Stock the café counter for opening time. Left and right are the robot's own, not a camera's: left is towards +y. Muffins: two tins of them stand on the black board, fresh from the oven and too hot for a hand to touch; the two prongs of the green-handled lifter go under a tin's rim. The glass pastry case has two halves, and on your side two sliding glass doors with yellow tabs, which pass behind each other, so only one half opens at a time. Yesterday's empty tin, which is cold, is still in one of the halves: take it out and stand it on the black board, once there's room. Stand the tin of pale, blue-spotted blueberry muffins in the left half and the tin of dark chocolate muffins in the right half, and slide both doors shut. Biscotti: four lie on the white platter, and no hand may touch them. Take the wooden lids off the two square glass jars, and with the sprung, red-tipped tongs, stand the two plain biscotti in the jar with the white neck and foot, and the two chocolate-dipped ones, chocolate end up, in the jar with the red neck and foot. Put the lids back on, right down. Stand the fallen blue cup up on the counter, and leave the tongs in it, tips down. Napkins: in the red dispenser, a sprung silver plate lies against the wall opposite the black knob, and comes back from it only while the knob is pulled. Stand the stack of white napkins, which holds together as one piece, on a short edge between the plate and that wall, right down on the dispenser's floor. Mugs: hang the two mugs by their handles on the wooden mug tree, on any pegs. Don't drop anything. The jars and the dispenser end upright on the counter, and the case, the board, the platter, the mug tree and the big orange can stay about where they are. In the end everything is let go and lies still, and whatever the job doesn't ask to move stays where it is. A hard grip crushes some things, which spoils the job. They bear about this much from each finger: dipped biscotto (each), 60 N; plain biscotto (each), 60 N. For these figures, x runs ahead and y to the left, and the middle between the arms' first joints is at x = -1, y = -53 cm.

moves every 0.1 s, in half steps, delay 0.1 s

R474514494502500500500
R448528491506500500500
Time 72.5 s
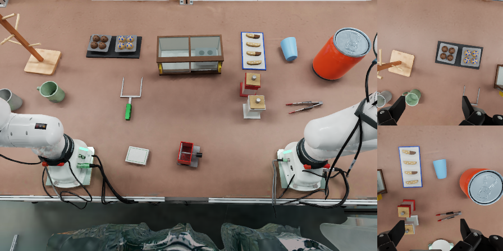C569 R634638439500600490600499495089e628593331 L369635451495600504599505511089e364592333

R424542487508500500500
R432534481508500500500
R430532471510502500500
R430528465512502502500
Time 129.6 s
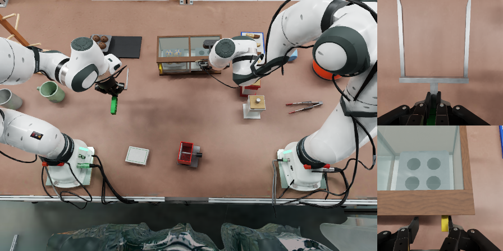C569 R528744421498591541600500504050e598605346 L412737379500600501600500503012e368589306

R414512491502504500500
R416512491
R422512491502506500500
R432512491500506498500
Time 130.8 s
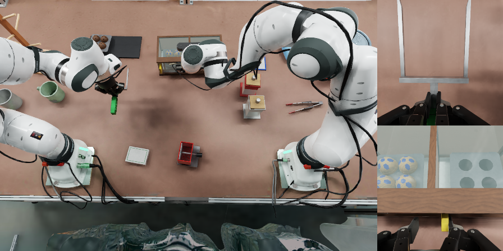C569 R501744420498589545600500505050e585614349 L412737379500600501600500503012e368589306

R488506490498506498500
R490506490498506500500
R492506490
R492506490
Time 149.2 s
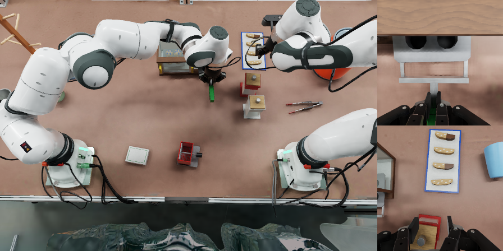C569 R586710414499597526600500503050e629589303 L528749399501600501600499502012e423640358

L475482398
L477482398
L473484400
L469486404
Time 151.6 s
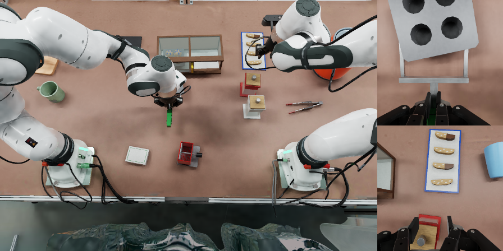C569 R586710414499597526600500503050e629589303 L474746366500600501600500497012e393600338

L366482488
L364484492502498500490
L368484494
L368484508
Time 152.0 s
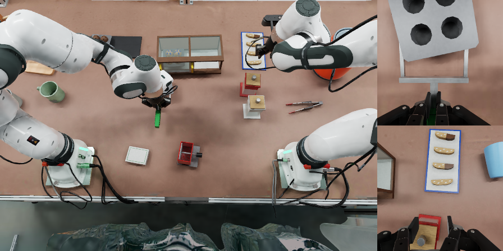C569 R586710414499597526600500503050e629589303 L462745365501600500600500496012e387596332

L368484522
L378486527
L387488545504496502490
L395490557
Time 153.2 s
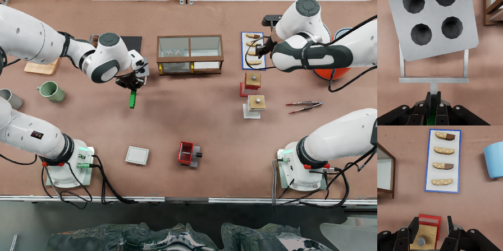C569 R586710414499597526600500503050e629589303 L432742391501600503600499496012e377592329

L443508579
L445510575
L445510579
L445508581
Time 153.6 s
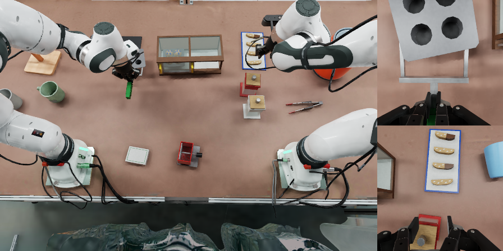C569 R586710414499597526600500503050e629589303 L426742404502600503600499496012e376594335

L447508575
L445508577
L445508579
L447506573
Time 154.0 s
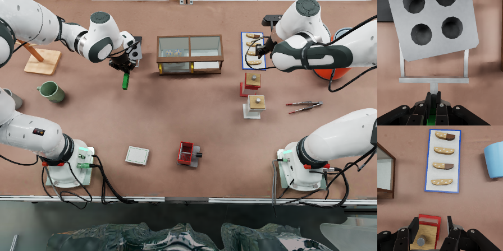C569 R586710414499597526600500503050e629589303 L421743416501600503600499496012e375596342

L451510573
L457512567
L461514558
L467514546
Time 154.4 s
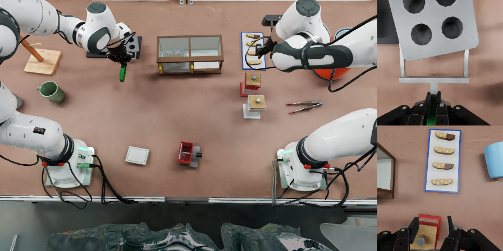C569 R586710414499597526600500503050e629589303 L416743430501600503600499497012e374599349

L472516536
L476516526
L478516520
L480514514
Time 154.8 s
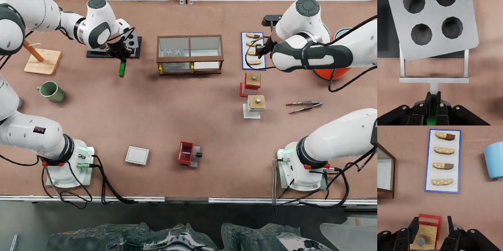C569 R586710414499597526600500503050e629589303 L415745435501600503600499497012e374602353

L480512512
L478510510
L478510510
L478510508
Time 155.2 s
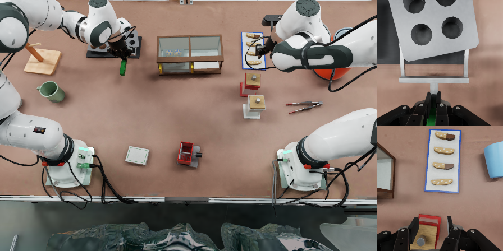C569 R586710414499597526600500503050e629589303 L415747438501600503600499497012e375604357

L478508504
L478506498
L478502494
L478500492
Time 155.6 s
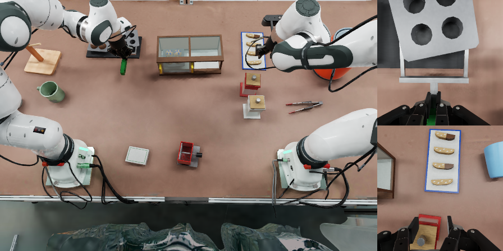C569 R586710414499597526600500503050e629589303 L415748440501600503600499497012e375605358

L478500492
L478500492
L480500492
L486498494
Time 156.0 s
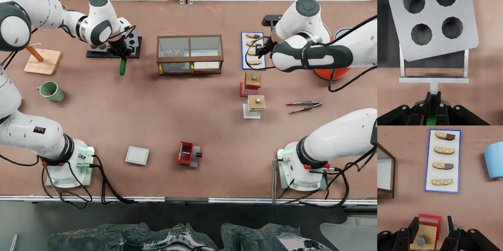C569 R586710414499597526600500503050e629589303 L413748440500600502600500497012e375605358

L492496494
L498496494
L500496496
L500496496
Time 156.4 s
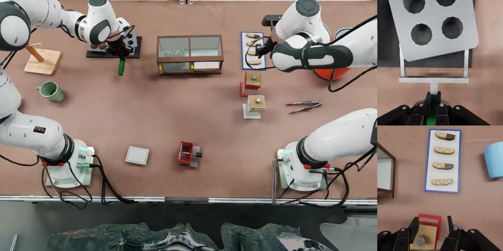C569 R586710414499597526600500503050e629589303 L412748440500600501600500497012e374605358

L500496496
L500496496
L500496496
L500496496
L500496494
L500498494
L502500494
L502500496
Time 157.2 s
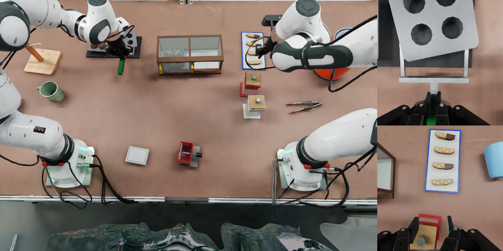C569 R586710414499597526600500503050e629589303 L412748439500600501600500497012e374604358

hold
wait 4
L502512496
L502524492
L502534494
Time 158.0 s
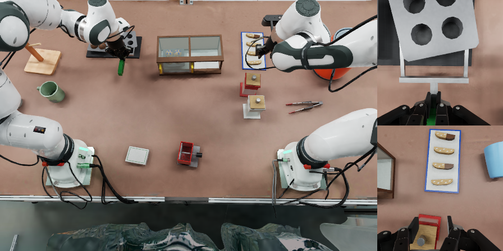C569 R586710414499597526600500503050e629589303 L412748438500600501600500497012e374604358

L502538498
L502542506
L502546510
L502540512
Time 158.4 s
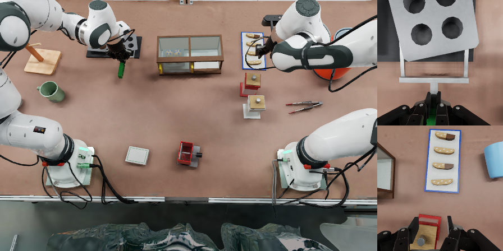C569 R586710414499597526600500503050e629589303 L412751436500600501600500495012e374605358

L502532514
L502524514
L502518514
L502516500
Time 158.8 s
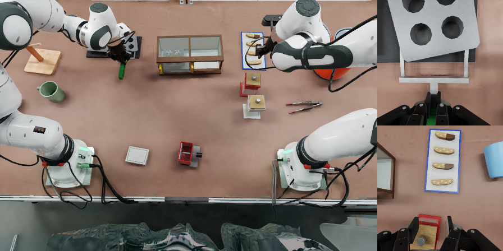C569 R586710414499597526600500503050e629589303 L412753436500600501600500495012e374606359

L502516488
L502516474
L500514464
L498508472
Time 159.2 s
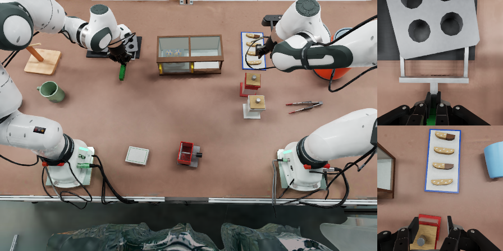C569 R586710414499597526600500503050e629589303 L412755434500600501600500496012e375606359

L496502482
L494496492
L494494496
L494494498
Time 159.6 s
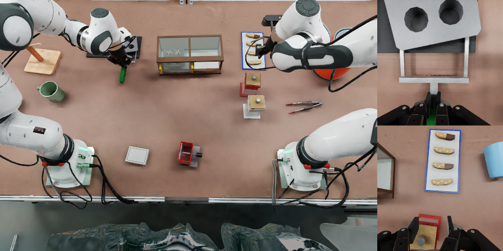C569 R586710414499597526600500503050e629589303 L413755432500600501600500496012e375605359

L494496498
L496498498
hold
L500500476
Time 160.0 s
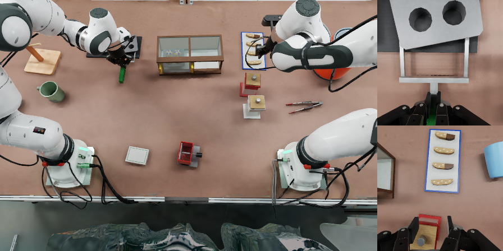C569 R586710414499597526600500503050e629589303 L412755432500600502600500497012e375605358

L499500454
L499500434
L497496424
L497492414
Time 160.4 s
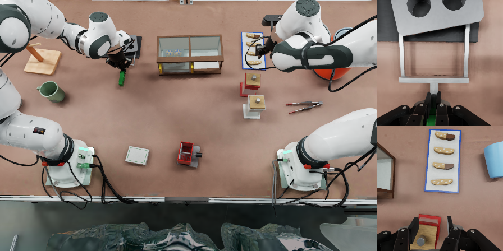C569 R586710414499597526600500503050e629589303 L412755426500600501600500497012e375603356

L495488408
L495484402
L495482398
L497482418
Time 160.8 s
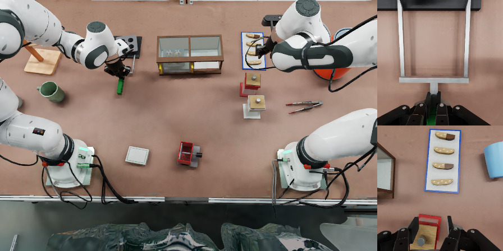C569 R586710414499597526600500503050e629589303 L411755411499600501600501497012e375599348

L471482440500502498490
L446482461
L426484473500502498490
L410484481498504498490
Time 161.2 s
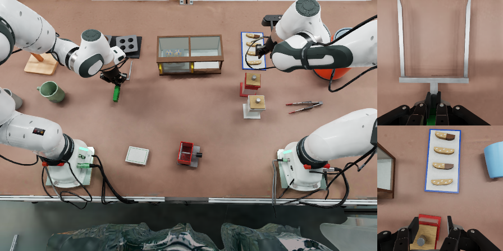C569 R586710414499597526600500503050e629589303 L405753402498600502600502496012e373595341

L402486487500506496490
L400486491500506496490
L426488495
L428488495
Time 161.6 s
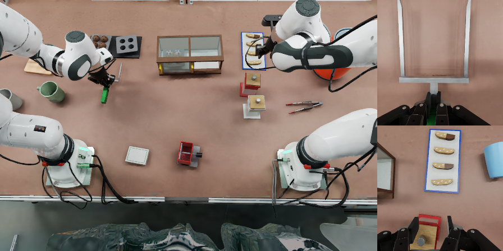C569 R586710414499597526600500503050e629589303 L392752400499600501600501494012e369593337

L426488497500504496490
L416488497500506496490
L430488499
L432492505
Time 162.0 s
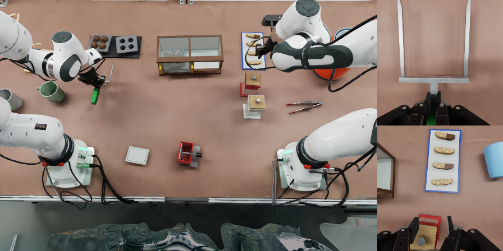C569 R586710414499597526600500503050e629589303 L381752399499600501600501493012e367592334

L438494509502504498490
L440498513
L444500513
L460500512
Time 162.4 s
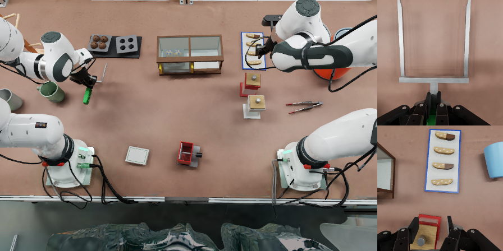C569 R586710414499597526600500503050e629589303 L372751399499600501600501492012e365592332

L476504518
L490508524
L494512528500506498490
L496514532498506498490
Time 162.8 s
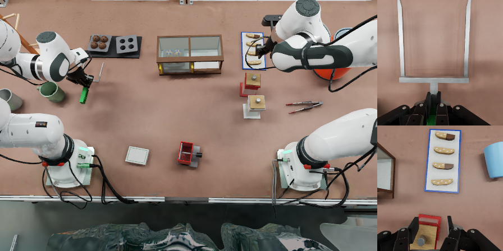C569 R586710414499597526600500503050e629589303 L369751400499600502600501492012e364592333

L494518536498506498490
L494522538
L494524540
L494524536
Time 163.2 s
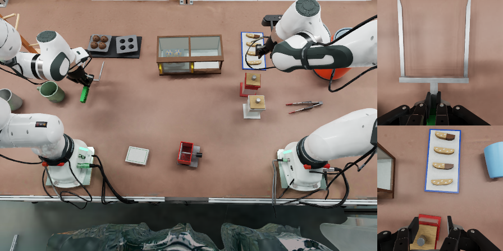C569 R586710414499597526600500503050e629589303 L369752402499600502600501492012e364592334

L494520532
L494518528
L492514526
L492514524
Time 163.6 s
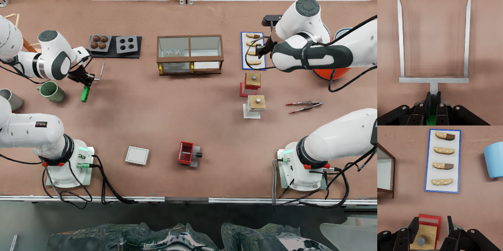C569 R586710414499597526600500503050e629589303 L369753403500600502600501492012e364593337

L492512524
L492512520
L494512514
L498508506
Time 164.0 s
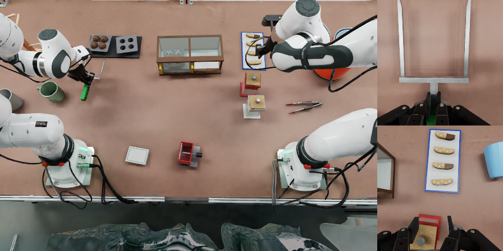C569 R586710414499597526600500503050e629589303 L368754406500600502599500490012e363594339

hold
L504498498
L504494496
L504492496
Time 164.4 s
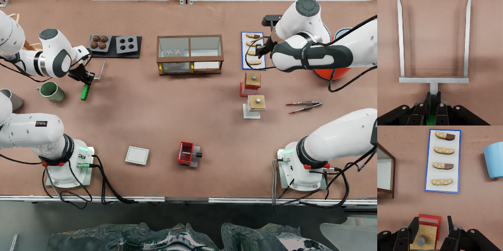C569 R586710414499597526600500503050e629589303 L368755406500600501599500489012e363595341

L504492496
L502492496
L500492496
L498492496
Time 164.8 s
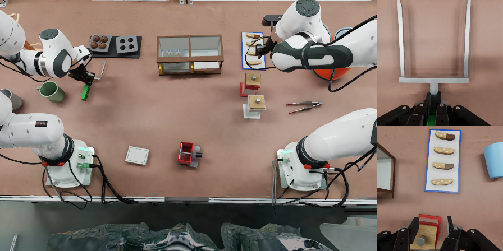C569 R586710414499597526600500503050e629589303 L368755406500600501599500489012e363595341

L498494496
L500494496
L500496494
L500498492
L500500492
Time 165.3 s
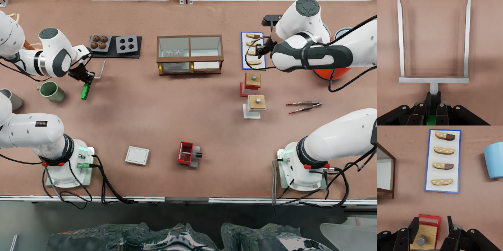C569 R586710414499597526600500503050e629589303 L368754407500600502599500489012e363594340

L500500492
L500500496
hold
hold
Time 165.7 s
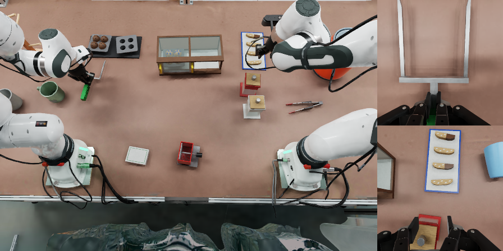C569 R586710414499597526600500503050e629589303 L368754406500600501599500489012e363594340

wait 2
L502502512
L504502524
L504502534
L505504544
L507506548
L507510548
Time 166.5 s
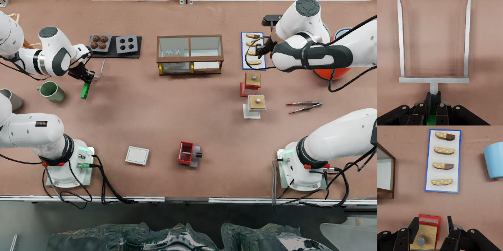C569 R586710414499597526600500503050e629589303 L368753409500600502599500490012e363594340

L509516548
L509522548
L508524540
L506526530
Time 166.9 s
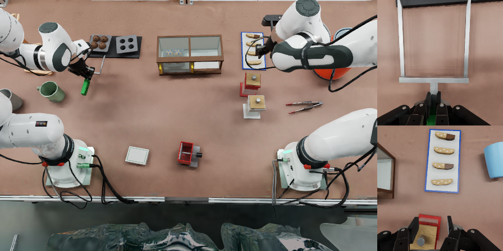C569 R586710414499597526600500503050e629589303 L368752413500600503599500490012e363595341

L506524522
L506522518
L504520518
L504520518
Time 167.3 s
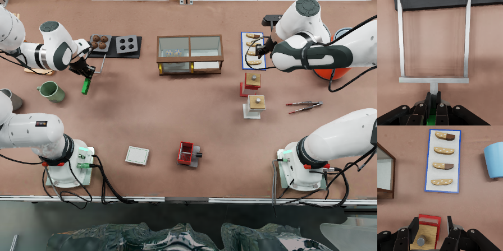C569 R586710414499597526600500503050e629589303 L369753414500600502599500490012e363595343

L504518516
L504516510
L502510506
L502504502
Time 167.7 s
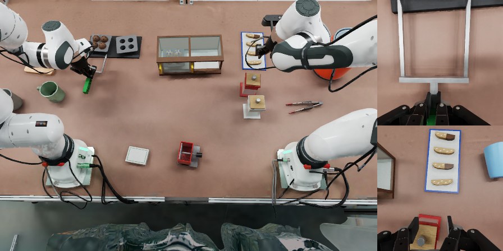C569 R586710414499597526600500503050e629589303 L369755416500600501599500490012e363597346

L502498512
L500494524
L500494534
L500496538
